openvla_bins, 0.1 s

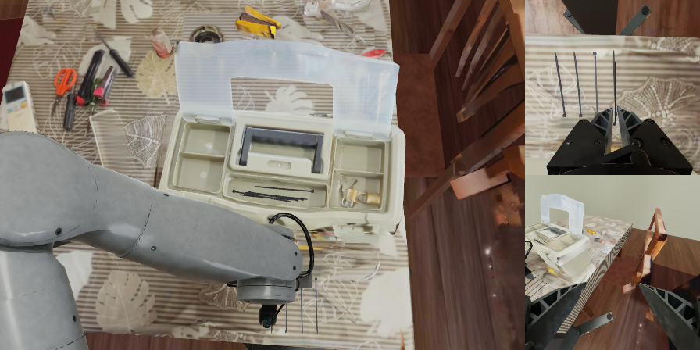R 445 105 562, -26 -54 80, 93 -38 4, 78. L 17 198 825, 6 33 94, -100 0 6, 6. Camera 859, -6 -33 -94

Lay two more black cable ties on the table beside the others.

128 128 128 128 128 128 255 128 126 127 128 128 128 47
